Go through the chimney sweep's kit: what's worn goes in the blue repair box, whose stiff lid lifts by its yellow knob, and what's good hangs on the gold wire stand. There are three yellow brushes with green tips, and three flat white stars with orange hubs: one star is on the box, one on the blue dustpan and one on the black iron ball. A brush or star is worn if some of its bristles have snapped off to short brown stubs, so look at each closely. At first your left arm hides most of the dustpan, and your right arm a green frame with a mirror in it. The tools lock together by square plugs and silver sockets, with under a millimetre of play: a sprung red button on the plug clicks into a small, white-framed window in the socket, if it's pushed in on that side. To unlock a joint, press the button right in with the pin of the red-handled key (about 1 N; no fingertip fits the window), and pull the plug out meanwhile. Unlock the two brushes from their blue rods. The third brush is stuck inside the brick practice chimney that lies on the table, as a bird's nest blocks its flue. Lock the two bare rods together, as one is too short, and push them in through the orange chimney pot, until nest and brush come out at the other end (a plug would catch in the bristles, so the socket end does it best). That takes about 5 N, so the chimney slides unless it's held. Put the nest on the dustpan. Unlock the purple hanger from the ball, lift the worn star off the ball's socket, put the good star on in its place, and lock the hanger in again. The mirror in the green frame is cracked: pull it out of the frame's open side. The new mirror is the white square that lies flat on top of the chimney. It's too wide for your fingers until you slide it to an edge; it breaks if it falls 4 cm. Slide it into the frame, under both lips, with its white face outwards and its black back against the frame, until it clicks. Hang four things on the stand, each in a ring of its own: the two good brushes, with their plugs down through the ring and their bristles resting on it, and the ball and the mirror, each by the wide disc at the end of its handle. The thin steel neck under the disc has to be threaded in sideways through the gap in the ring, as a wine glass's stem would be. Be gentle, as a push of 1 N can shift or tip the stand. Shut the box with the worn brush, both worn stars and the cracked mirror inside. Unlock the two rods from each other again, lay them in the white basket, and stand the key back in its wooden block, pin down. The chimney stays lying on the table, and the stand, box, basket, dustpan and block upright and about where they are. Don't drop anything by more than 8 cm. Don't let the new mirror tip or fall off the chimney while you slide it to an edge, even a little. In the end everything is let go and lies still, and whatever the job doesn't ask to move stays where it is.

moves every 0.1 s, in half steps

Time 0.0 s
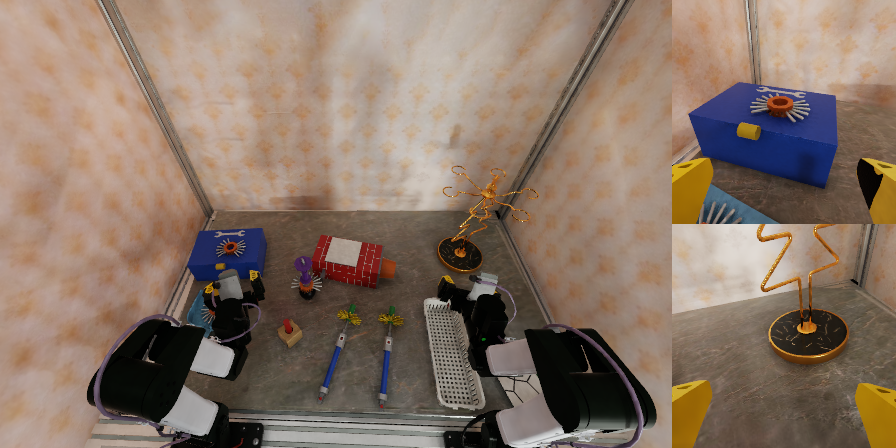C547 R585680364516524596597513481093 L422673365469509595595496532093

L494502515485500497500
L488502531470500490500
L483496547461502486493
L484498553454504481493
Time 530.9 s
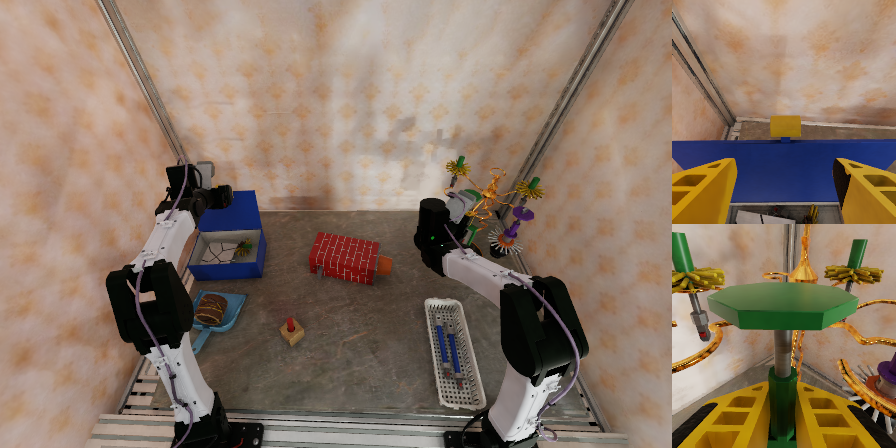C547 R584641396575510566566499425014 L402643422497549587600499505062

R500508503
R499506502
hold
hold
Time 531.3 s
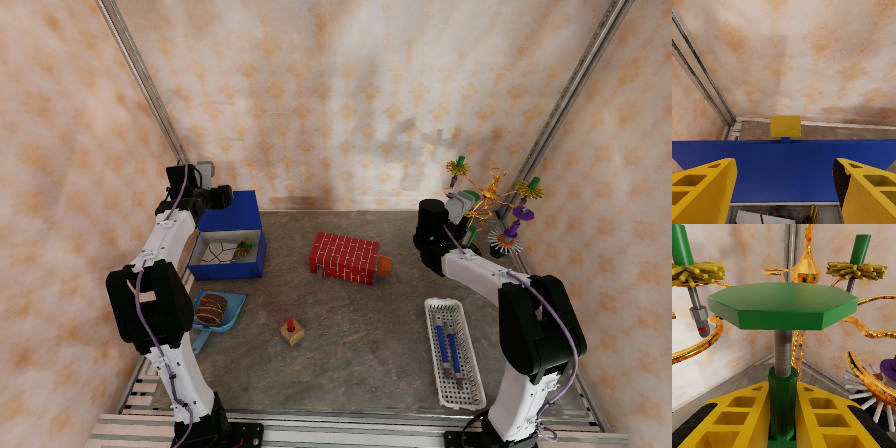C547 R584642396575511565566498425014 L402643422497549587600499505062

hold
R508498489501508498490
R515498479501516496490
R524496468499524494490
R529496460500532493490
R526496464500526493490
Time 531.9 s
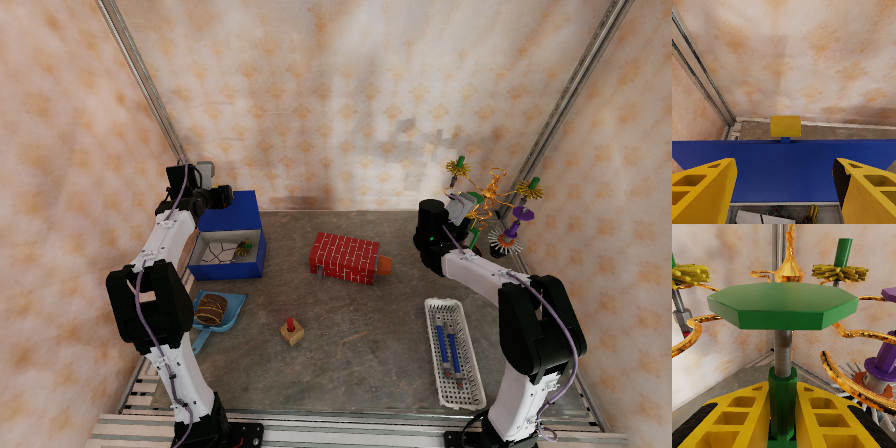C547 R586642394579509560561497420014 L402643422497549587600499505062

R524498463500526493490
R522498464499526494490
R522496464499526494490
R517496470499522494490
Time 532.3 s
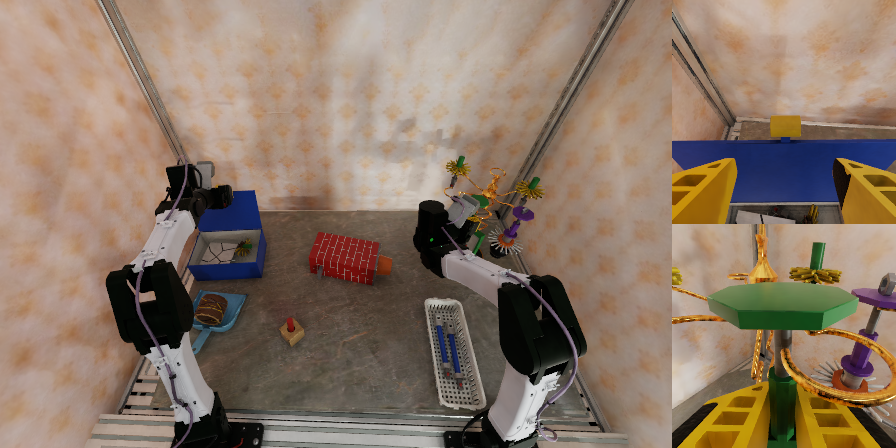C547 R588642391584507553553496416014 L402643422497549587600499505062

R516496472499520494490
R516498472498520493490
R514498471498520493490
R515500469498520493490
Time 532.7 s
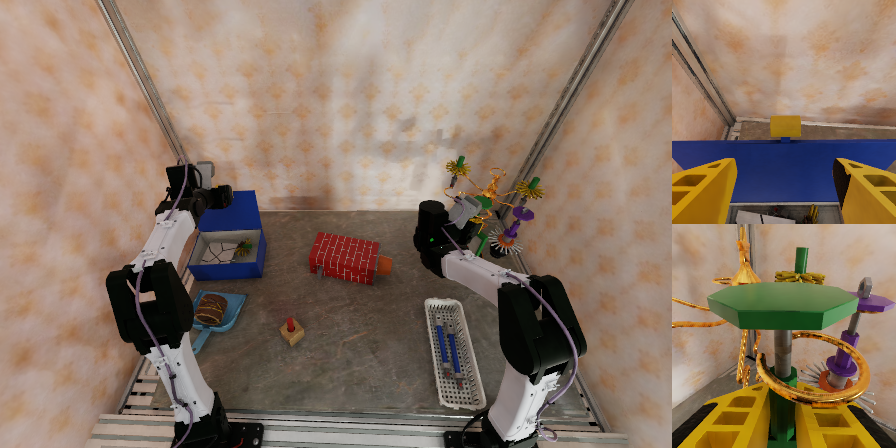C547 R590641388588505548548496412014 L402643422497549587600499505062

R513502472496518495490
R511502478496514495490
R507500483497512498490
R506502485497510498490
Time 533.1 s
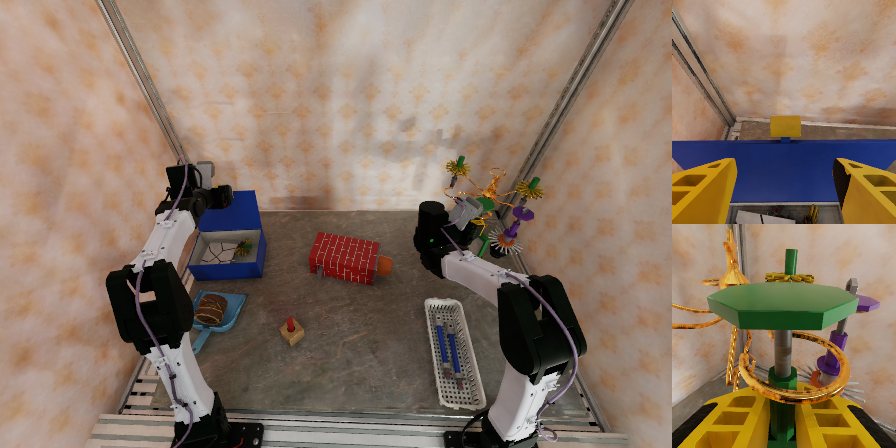C547 R591641387589504545545496411014 L402643422497549587600499505062

R505502486495508496490
R507502488495508496490
R505502489495506496490
R503502492494504498490
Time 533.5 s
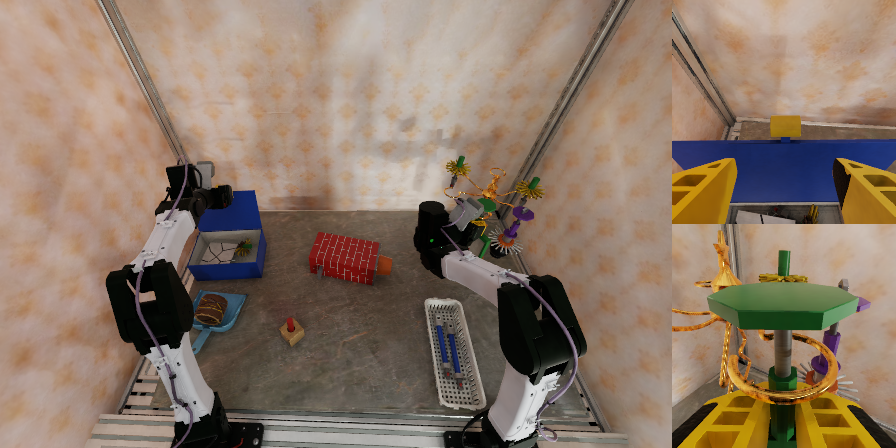C547 R591641386590504543543496410014 L402643422497549587600499505062

R502504494494502498490
R501504498
R500500500
hold
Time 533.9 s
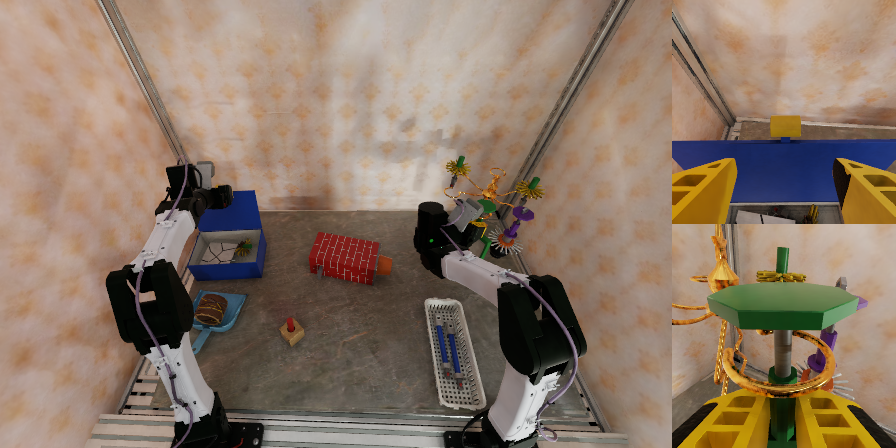C547 R591641385591504542542493409014 L402643422497549587600499505062

R496504499
R494508498
R490512497
R490518497
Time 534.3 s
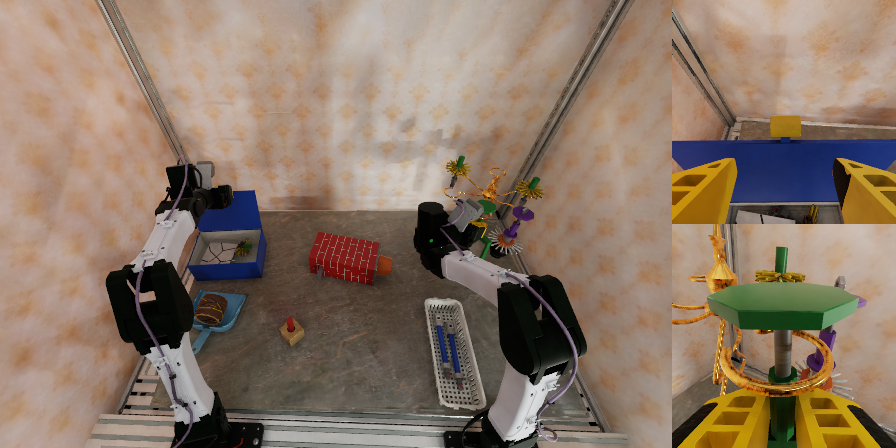C547 R591641385591504541541494409014 L402643422497549587600499505062

R492524497
R494528498
R493524500
R492516501
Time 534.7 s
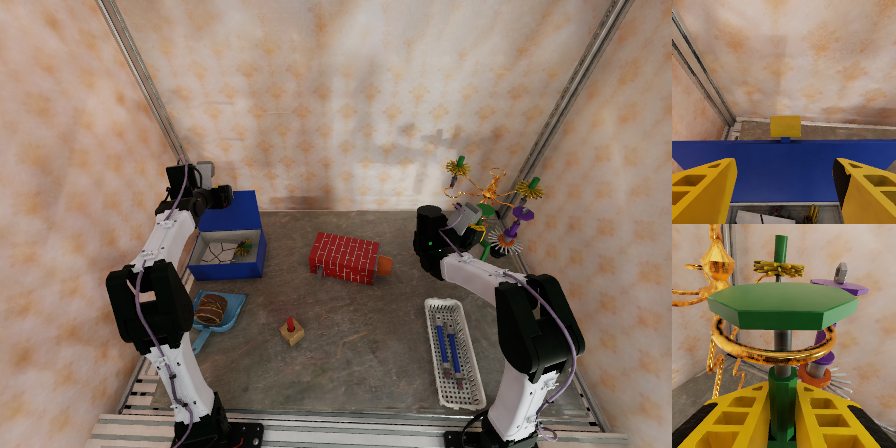C547 R592644385591504541541491409014 L402643422497549587600499505062

R492508501
R492504501506500502490
R492504501506500502490
R492504501
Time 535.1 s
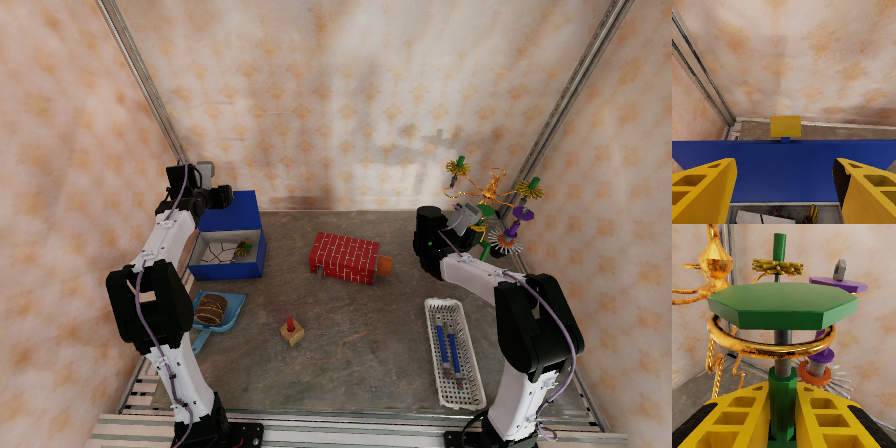C547 R592645384591504540541492409014 L402643422497549587600499505062

R492504501
R493502502
hold
hold
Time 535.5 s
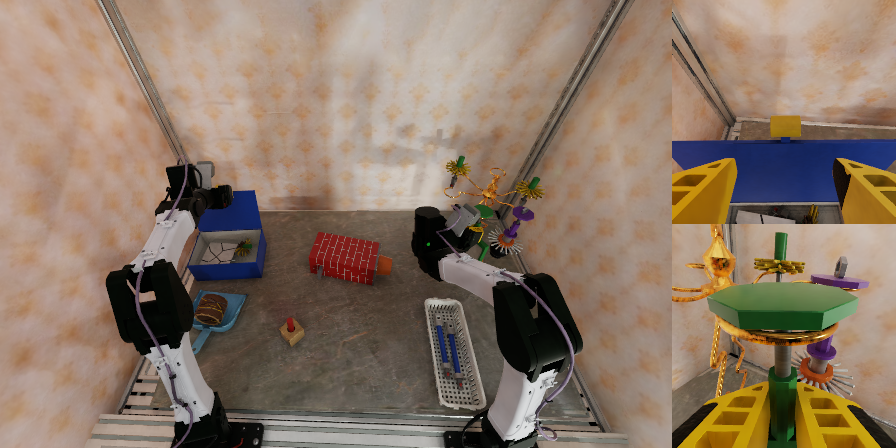C547 R591645385591504541541493409014 L402643422497549587600499505062

hold
R499500502500500500540
R500500500500498500540
R499500502500498500532
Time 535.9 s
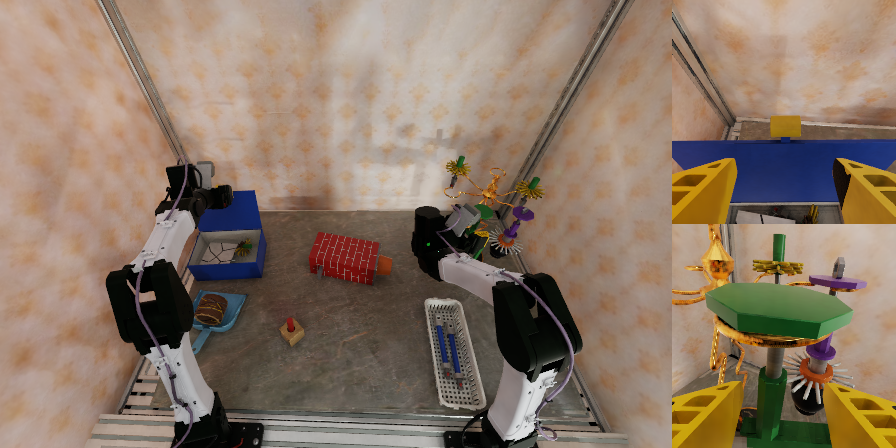C547 R591645385591504540540495409053 L402643422497549587600499505062

R499502502498498499506
hold
R500506500494498498500
R500506500494498498500
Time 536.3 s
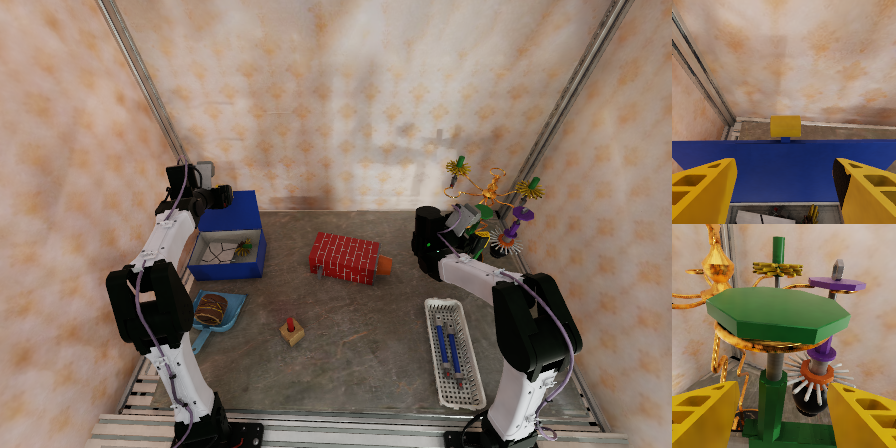C547 R591645385591503540541496409057 L402643422497549587600499505062

R500506500
R478504503497494500500 L499506522
R456502505499488502500 L498514540
R435500507500482500500 L496526559
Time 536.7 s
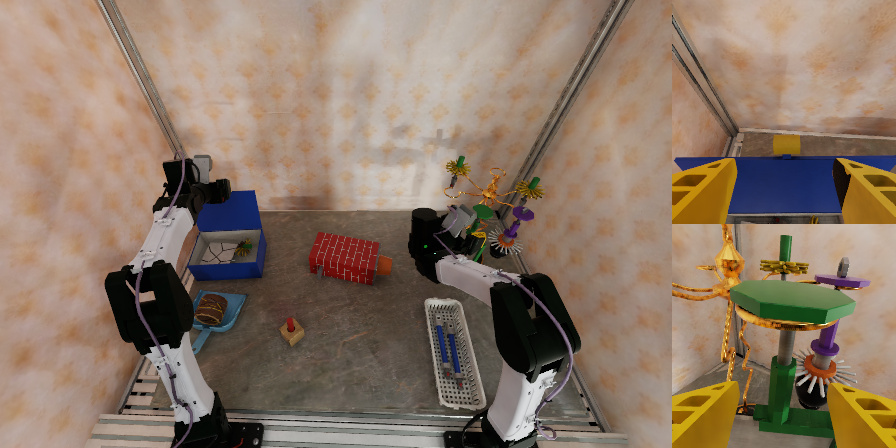C547 R587645385590503544544494410057 L401636425496543590600500505062

R428500507500480500500 L494566572491498499500
R428500487497478500500 L496600556482498494500
R431500469497476500500 L501606533479498495500
R455496470499482502500 L503588512479498495500
